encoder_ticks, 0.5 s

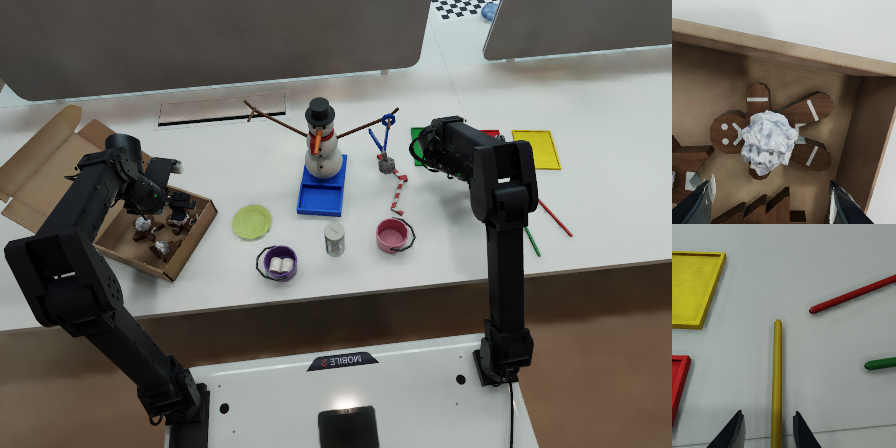R joints 4 133 102 -71 58 108, 415 -424 47, -8 -86 -51, -100 10 -1, 26. L joints 8 103 82 -53 6 24, 396 344 82, 24 -6 -97, -28 -96 0, 58. Camera -101 5 824, 49 -3 -87, -11 -99 -2
2095,3566,3204,1242,2709,3274,26,2144,3225,2986,1446,2115,2322,58

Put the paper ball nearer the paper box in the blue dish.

2094,3567,3204,1234,2714,3274,26,2145,3225,2987,1449,2118,2321,58
